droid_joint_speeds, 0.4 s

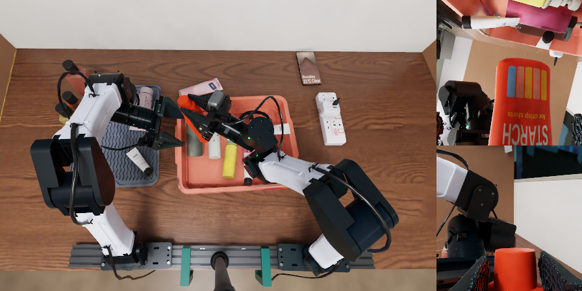R joints 36 104 49 72 -29 6, 354 96 296, 42 88 22, 90 -44 4, 38. L joints 2 115 89 -86 66 -79, 334 121 200, -9 -92 -38, 98 -1 -20, 93. Camera 53 30 802, 36 -1 -93, 1 -100 2

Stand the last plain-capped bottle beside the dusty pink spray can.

[0.00, 0.01, 0.00, 0.00, 0.01, -0.01, 1.00, 0.00, 0.01, 0.00, 0.00, 0.00, 0.00, 0.00]
